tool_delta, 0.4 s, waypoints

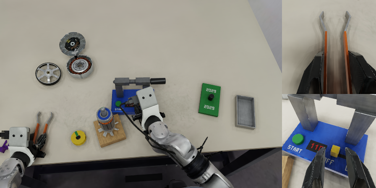R 1 635 330, -31 44 84, 94 -1 35, 29. L -319 672 237, 6 56 83, 100 -2 -5, 30. Camera 687, 0 87 50, 100 0 0

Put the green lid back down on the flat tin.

R526562462483502508507 L493497498501498502523
